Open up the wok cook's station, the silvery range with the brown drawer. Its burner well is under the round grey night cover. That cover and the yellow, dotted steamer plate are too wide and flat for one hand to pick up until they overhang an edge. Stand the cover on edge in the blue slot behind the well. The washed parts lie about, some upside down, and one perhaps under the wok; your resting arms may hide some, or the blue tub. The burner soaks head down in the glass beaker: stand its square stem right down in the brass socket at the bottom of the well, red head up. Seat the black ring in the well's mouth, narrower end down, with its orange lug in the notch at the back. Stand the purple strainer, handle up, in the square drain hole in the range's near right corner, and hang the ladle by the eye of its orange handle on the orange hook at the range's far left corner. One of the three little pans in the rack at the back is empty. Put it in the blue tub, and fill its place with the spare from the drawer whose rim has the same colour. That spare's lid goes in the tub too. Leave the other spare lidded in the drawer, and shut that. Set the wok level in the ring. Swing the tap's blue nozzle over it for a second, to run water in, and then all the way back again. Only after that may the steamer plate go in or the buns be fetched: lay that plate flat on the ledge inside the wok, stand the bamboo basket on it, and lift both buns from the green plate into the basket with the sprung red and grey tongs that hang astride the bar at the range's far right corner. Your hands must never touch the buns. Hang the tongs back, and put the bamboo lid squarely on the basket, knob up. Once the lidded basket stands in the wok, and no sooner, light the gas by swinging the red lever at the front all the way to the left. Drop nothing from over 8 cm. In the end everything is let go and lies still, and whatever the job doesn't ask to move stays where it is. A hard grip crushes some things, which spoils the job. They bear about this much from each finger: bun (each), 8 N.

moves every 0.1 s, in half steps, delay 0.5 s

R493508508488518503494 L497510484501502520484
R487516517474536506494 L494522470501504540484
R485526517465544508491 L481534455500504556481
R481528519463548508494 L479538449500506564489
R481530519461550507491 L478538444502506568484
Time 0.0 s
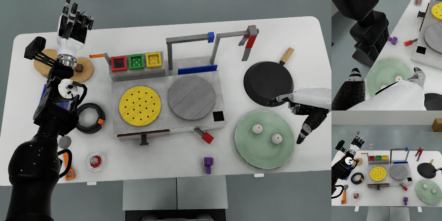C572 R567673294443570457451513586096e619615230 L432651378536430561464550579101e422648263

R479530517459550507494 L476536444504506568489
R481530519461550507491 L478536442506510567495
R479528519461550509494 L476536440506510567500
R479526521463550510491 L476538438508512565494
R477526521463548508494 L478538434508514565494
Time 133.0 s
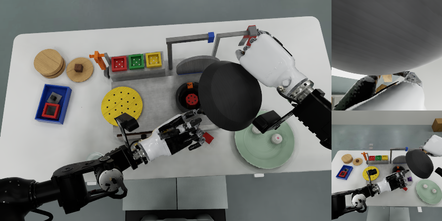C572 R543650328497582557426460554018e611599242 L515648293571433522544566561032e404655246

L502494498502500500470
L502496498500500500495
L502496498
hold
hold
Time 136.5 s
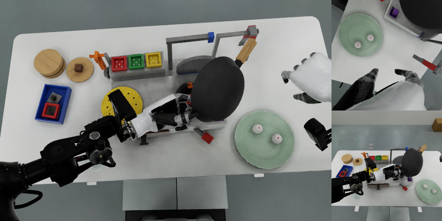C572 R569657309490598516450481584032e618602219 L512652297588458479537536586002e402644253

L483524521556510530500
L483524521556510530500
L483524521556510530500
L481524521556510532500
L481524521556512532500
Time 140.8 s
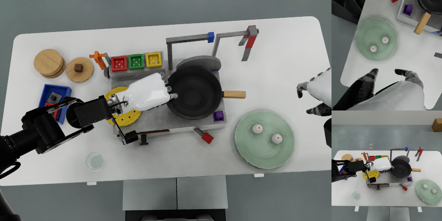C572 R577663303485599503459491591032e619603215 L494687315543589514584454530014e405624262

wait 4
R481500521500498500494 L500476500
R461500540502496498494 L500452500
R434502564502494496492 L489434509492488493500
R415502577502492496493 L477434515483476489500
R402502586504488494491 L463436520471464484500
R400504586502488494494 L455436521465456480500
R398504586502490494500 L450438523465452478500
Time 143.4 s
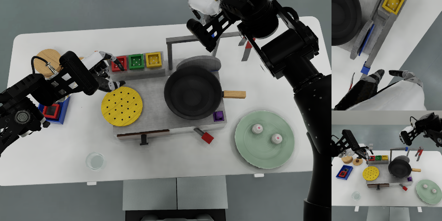C572 R515663365495599510443489581008e562608277 L466656321582557505486513598030e387611244

L454546495458464467500
L456550497460462463500
L458560495460464461500e494512494
L460566493462464461500e498514498
L460576495465466460500
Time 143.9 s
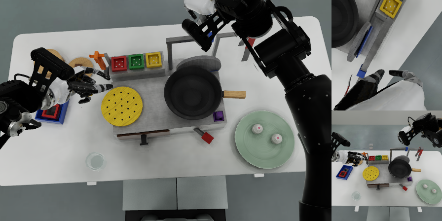C572 R514664365495599509442489581008e559609278 L456662320592536516465555576030e385610240

L464586494467466456500
L464596492467466454500
L469598490467468454500
L474586492472474464500
L481572491476480470500
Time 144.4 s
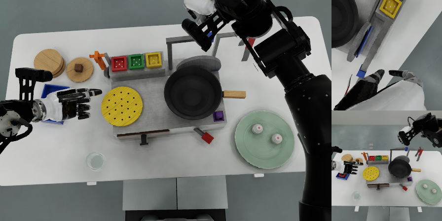C572 R513664365495599510442489581008e559610278 L447675319592512536473588540030e384614238

L490538495487488483500
L498516496496496496500
hold
hold
hold
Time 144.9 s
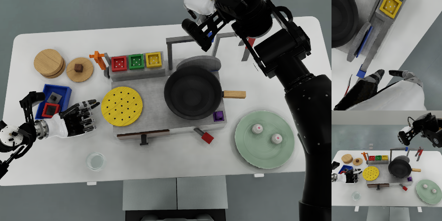C572 R513664365495599510442489581008e559610278 L439695318580491559502599512030e385627239

hold
R500522496
R500544494
R506546474
R511532461
R514512447
R514502441
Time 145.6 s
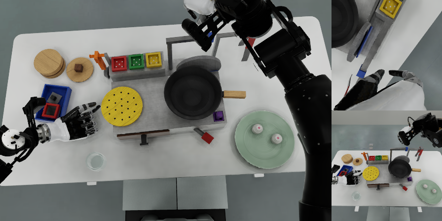C572 R513664365495599510442489581008e560609277 L438698317578490562506599508030e386630239

R506498438
R498496440
R486498441
R478498442
R469498448
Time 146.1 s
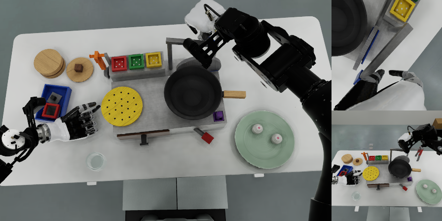C572 R515672357495599510442489581008e569608276 L438698317578490562506599509030e386630239

R465498454
R478498472
R489500487
R496500496
R496500496
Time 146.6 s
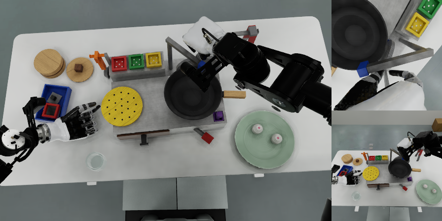C572 R512672343495599510443489581008e577604273 L438698317578490562506599509030e386630239

R496500496
R496500498
hold
hold
R502478500
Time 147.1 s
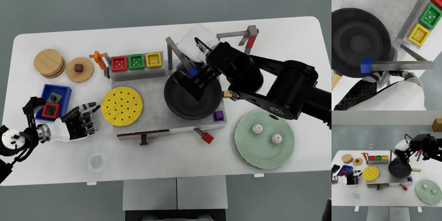C572 R509672338495599510442489581008e577603273 L438698317578490562506599509031e386630239

R506458502
R494454500
R480462495
R463480484
R455492477
R465520480
R477538488
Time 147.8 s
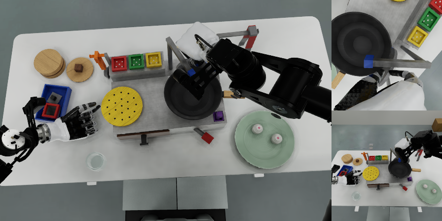C572 R508667337495599509442490581008e577601272 L438698317578490562506599509031e386630239

R504544500
R523540510
R544522525
R558508536
R561498550
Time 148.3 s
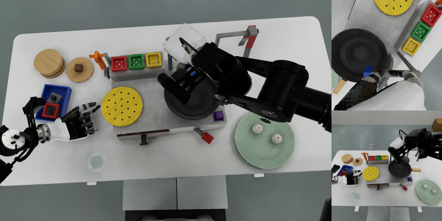C572 R500665334494599510442489581008e574600273 L438698317578490562506599509031e386630239

R556498556
R545498553
R537500551
R524500538
R516502529
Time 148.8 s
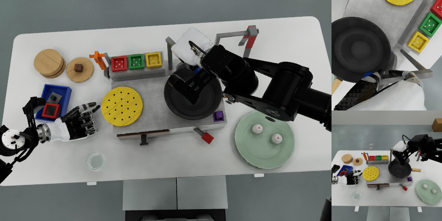C572 R507672337494599509441490580008e576603273 L438698317578490562506599509031e386630239

R509502515
R509502509
R508502505
R508502505
R508502505
